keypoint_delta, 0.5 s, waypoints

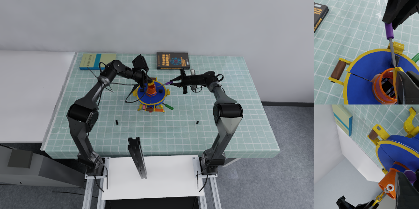R 104 760 620, -82 50 28, 20 70 -68, 14. L -29 709 589, 70 68 22, 30 0 -95, 3. Camera 968, 1 85 52, 100 -2 0

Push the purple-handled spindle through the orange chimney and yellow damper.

R500500500503510490497490509 L502504500498501501501501493
